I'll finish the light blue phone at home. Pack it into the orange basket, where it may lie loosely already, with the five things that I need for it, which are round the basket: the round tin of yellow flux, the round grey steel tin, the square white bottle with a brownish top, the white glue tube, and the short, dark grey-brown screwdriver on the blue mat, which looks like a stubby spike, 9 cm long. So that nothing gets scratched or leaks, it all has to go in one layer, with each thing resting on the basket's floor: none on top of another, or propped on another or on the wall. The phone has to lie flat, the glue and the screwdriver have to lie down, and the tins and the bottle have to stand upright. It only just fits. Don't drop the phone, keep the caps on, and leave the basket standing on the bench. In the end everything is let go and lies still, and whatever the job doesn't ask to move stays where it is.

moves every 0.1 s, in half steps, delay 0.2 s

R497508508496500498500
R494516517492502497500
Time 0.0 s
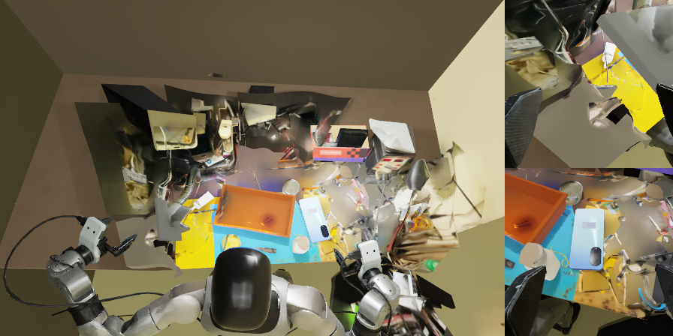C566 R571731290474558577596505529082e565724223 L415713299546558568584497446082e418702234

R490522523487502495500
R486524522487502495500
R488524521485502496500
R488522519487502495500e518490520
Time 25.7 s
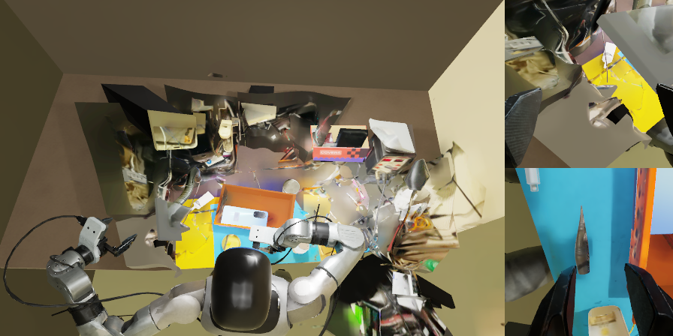C566 R515761297474596507518498598035e564705287 L415713299546558568584497446082e418702234

R506526485
R504524485
R503522488
R503520488
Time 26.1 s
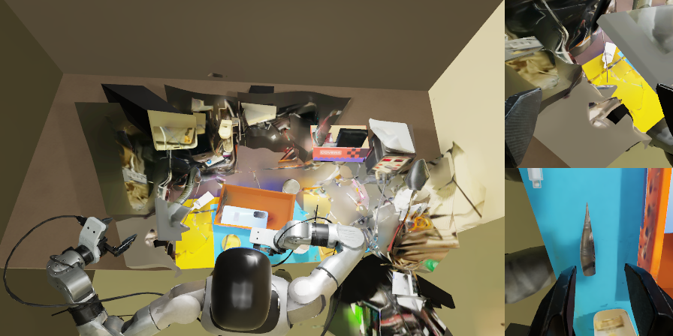C566 R516763295474596506519499598035e565705286 L415713299546558568584497446082e418702234

R503518486
R504518485494498499500
R504518485494498499500
R505520487
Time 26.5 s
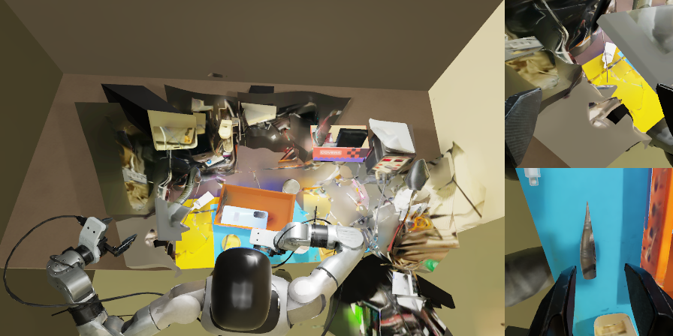C566 R516766295474596506519499598035e565706286 L415713299546558568584497446082e418702234

R503520486
R503518486
R503518486
R504518485
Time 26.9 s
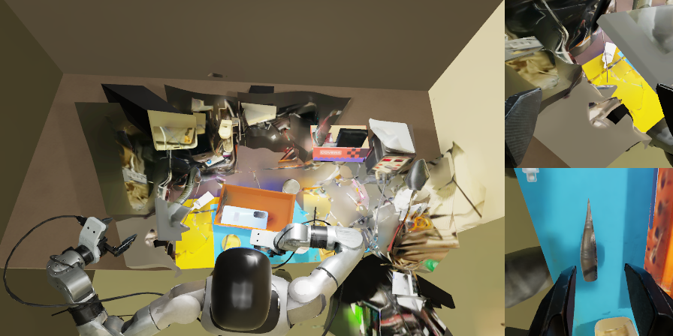C566 R516768295474596506518499598035e565707286 L415713299546558568584497446082e418702234

R503518486
R503518486
R503514486
R503510486
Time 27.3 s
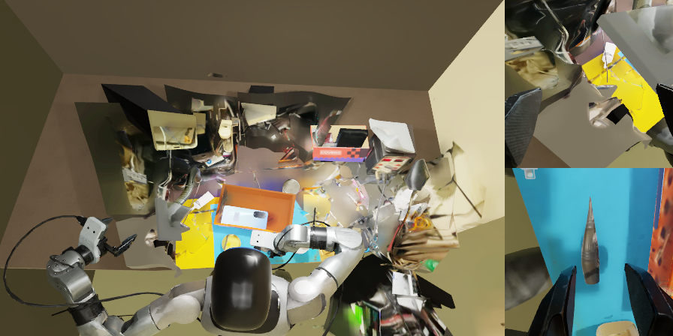C566 R516769294474596506518499598035e565708285 L415713299546558568584497446082e418702234

R503508486
R503508486
R503508486
R501506490
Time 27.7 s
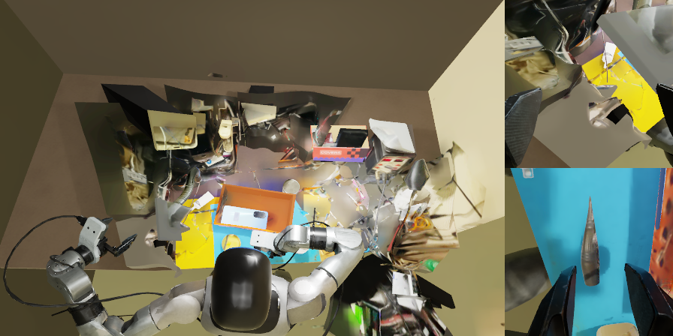C566 R516770294474596506518499598035e565709285 L415713299546558568584497446082e418702234

R501502492
R500502496
hold
hold
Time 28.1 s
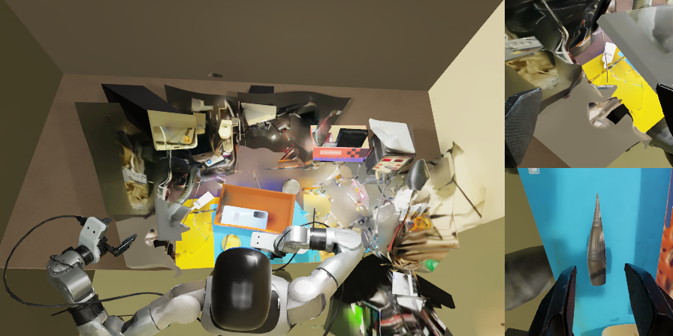C566 R516771293474597504518501598035e565709285 L415713299546558568584497446082e418702234

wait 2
R502508498
R502516498
R502520500
R500520502
R500516502
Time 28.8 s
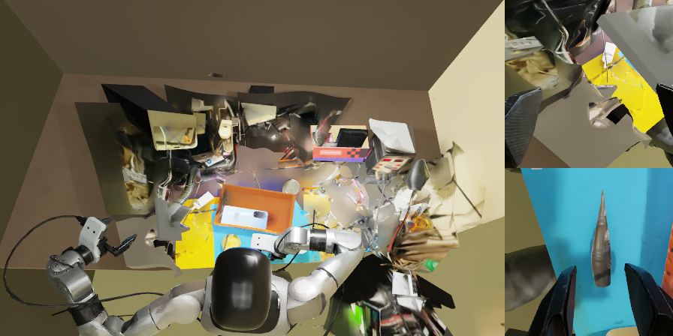C566 R517772292474597503518502598035e565710285 L415713299546558568584497446082e418702234

R500514502
R500508504
R500504502
R500502502498502500465
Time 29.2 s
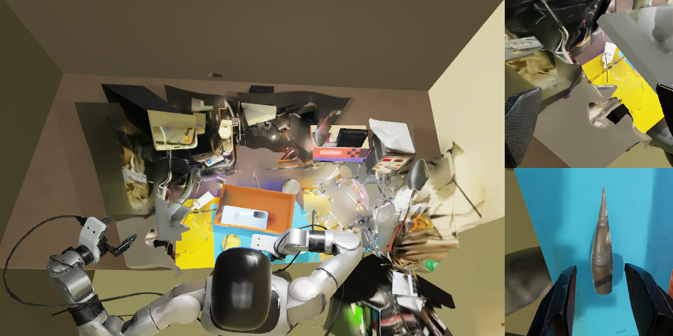C566 R517775292474597503518501598035e565712284 L415713299546558568584497446082e418702234

R500500502500502500465
R500500500500500500479
R500500500500500500489
R500500498498500500489
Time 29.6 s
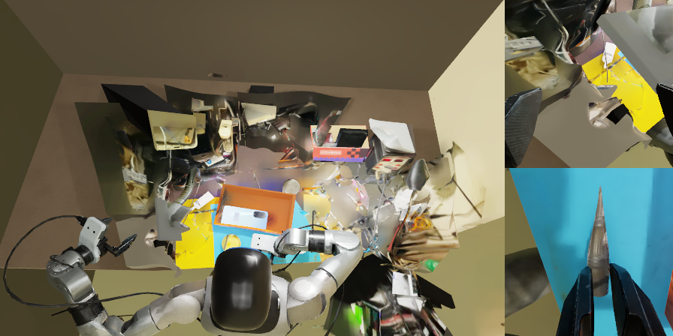C566 R517776293474597503519502598011e565712284 L415713299546558568584497446082e418702234

R500500500500500500489
R500474500
R500448500
R493418511
R486406522
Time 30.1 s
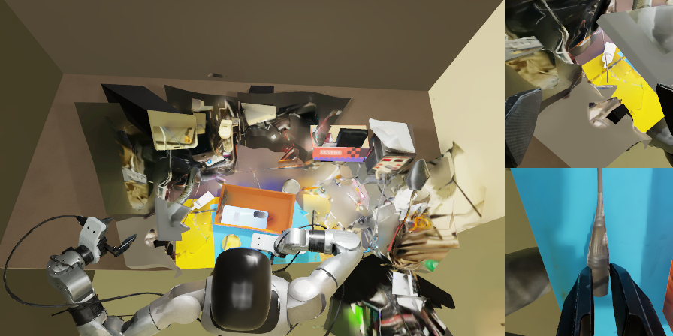C566 R517774293474597504518501598011e564711285 L415713299546558568584497446082e418702234

R483434526
R485470526
R487494528
R485494534
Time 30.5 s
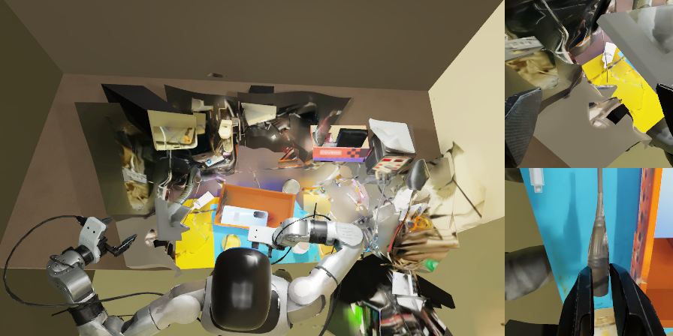C566 R514761297474597504517500599011e563703288 L415713299546558568584497446082e418702234

R488494539
R488496539
R488498539
R486496542
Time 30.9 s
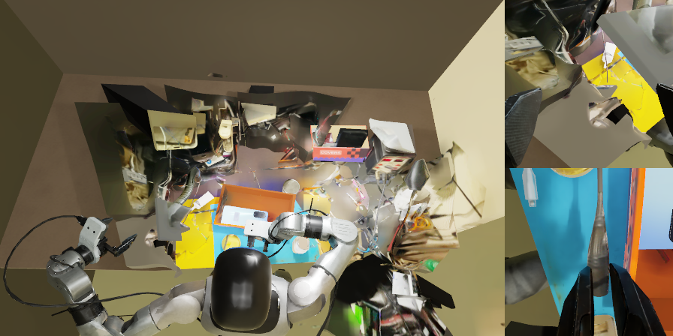C566 R511760300474596502517503598011e560703291 L415713299546558568584497446082e418702234

R489496533
R489496533
R489496533
R484494540
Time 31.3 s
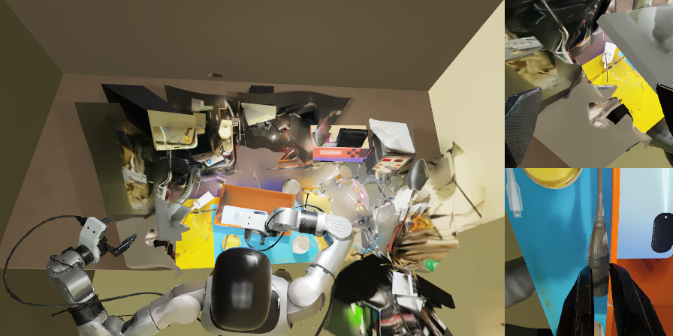C566 R509761305474597501517503598011e557702293 L415713299546558568584497446082e418702234

R484496542
R485496544
R487496544
R487494544
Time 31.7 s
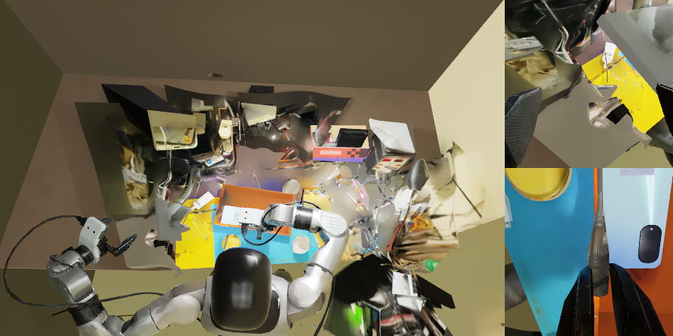C566 R507761309474597501517503598011e553702295 L415713299546558568584497446082e418702234

R485494544
R490494535
R490494535
R488492535
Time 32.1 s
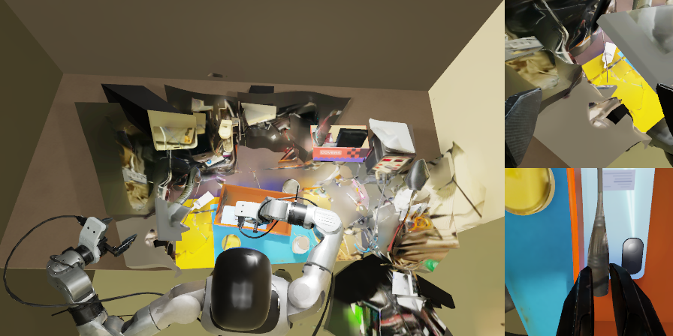C566 R504761315474597501517504598011e550701297 L415713299546558568584497446082e418702234

R482492542
R487494544
R487494546
R485492546
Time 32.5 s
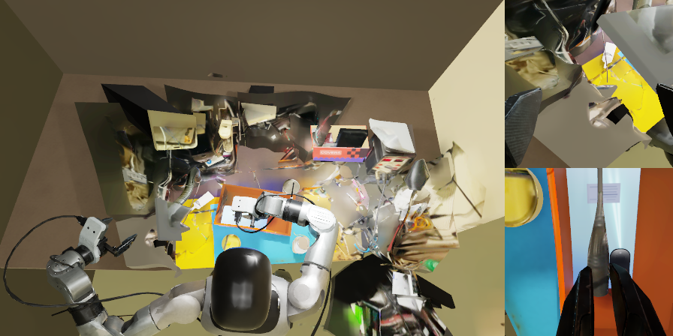C566 R502761319474597501517504598011e546701298 L415713299546558568584497446082e418702234

R487492546
R488492543506500499490
R494492537
R493498529
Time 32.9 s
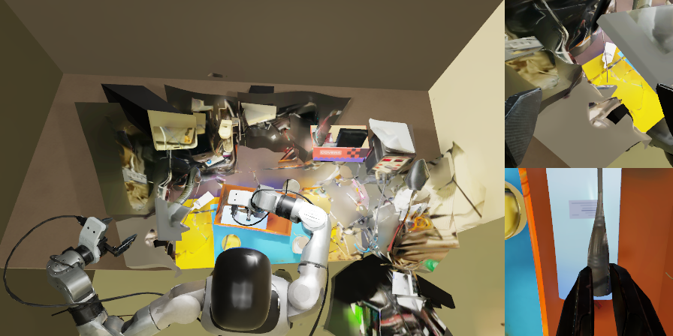C566 R499762323474597501517504598011e542700299 L415713299546558568584497446082e418702234

R497504526
R496508523
R500510520
R500510520
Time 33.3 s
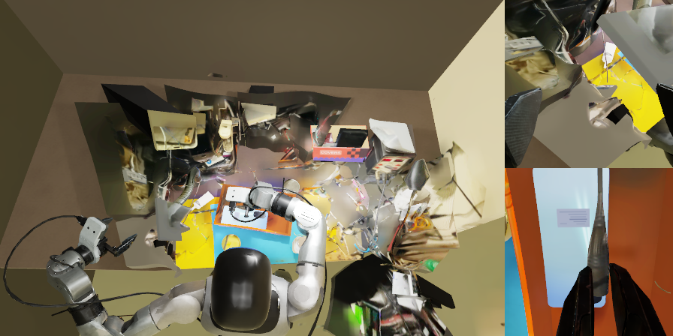C566 R498763327474597501516503599011e539701300 L415713299546558568584497446082e418702234

R498508520
R498506518
R500504518
R502504516
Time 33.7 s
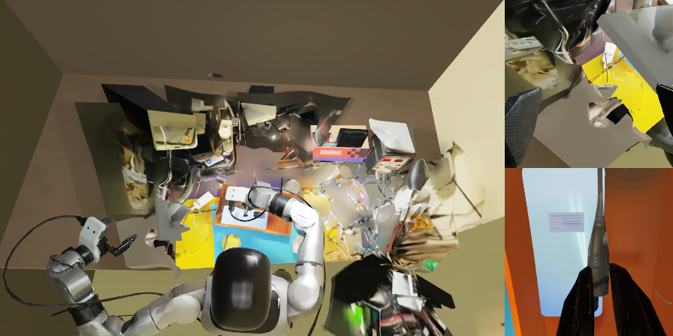C566 R497766328474597501517503599011e537703300 L415713299546558568584497446082e418702234

R502504516
R502504516
R500502518
R500502516
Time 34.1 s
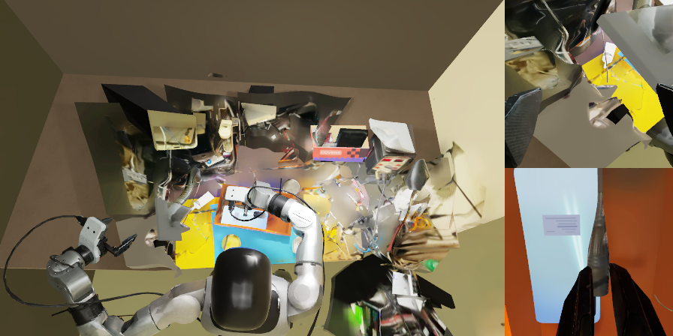C566 R497768329474597501517503599011e536704300 L415713299546558568584497446082e418702234

R502504516
R502504516
R502504516
R502504516
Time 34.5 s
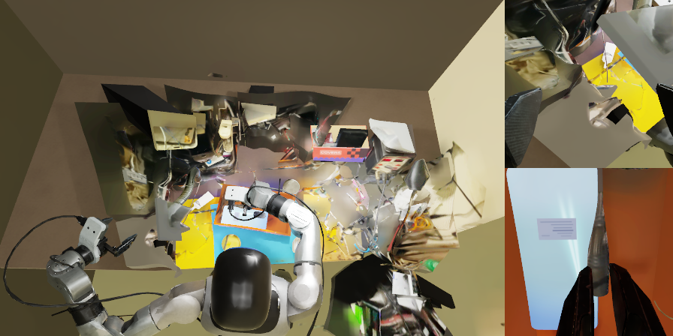C566 R496769330474597501517503599011e534705299 L415713299546558568584497446082e418702234

R504502516
R501498514
R503496512
R503494512
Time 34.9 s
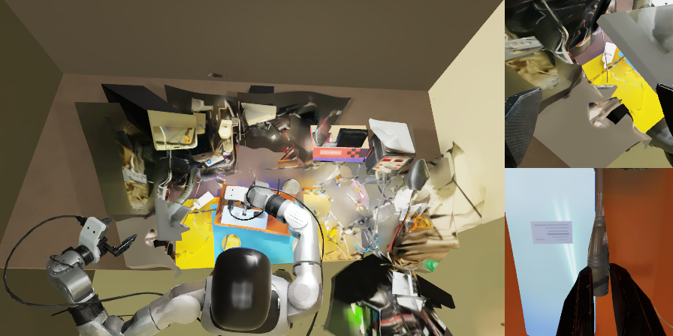C566 R496771331474596501517503599011e533706299 L415713299546558568584497446082e418702234

R505494512
R505494512
R503494510
R501494508
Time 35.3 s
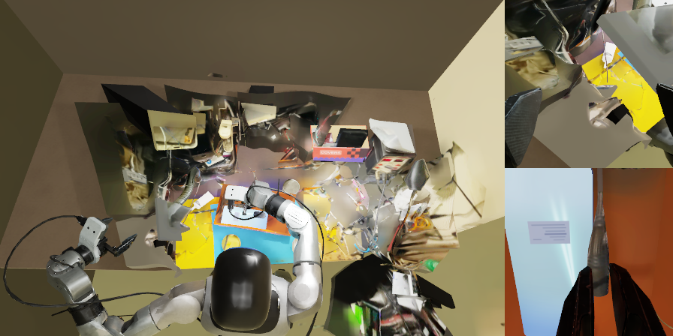C566 R496771331474597502517503598011e533706299 L415713299546558568584497446082e418702234

R501496506
hold
hold
hold
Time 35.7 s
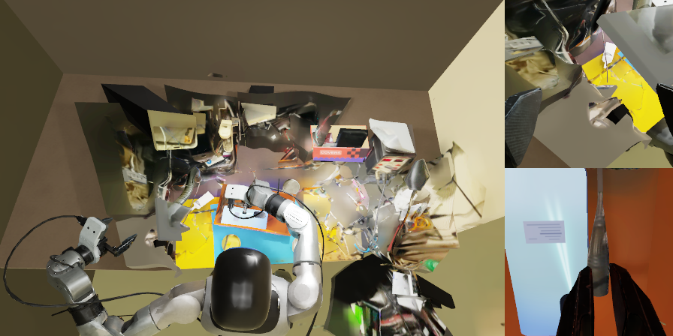C566 R496770332474597503517502598011e533706299 L415713299546558568584497446082e418702234

hold
R500508498
R498516496498498502490
R498518496
R500518496
R502514496
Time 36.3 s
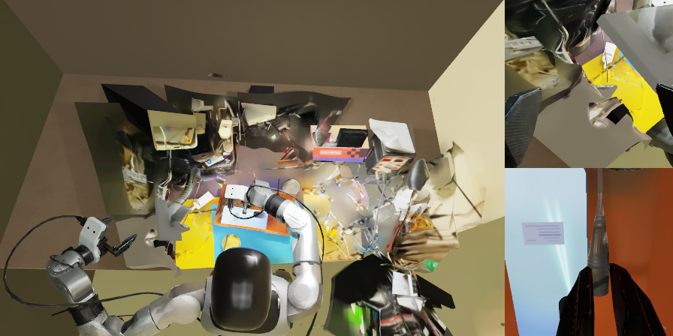C566 R496771332474596503517502599011e532707299 L415713299546558568584497446082e418702234

R502512496
R502508498
R500506498
R500504496500502500514
